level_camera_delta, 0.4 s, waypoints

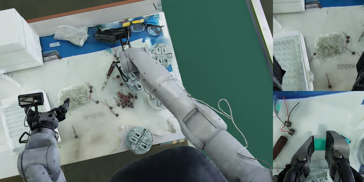R -29 1118 402, -11 91 40, 97 1 25, 17. L -299 937 170, -14 59 80, 99 1 16, 121. Camera 1148, 0 98 22, 100 0 0

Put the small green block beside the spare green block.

R501512500500500500483
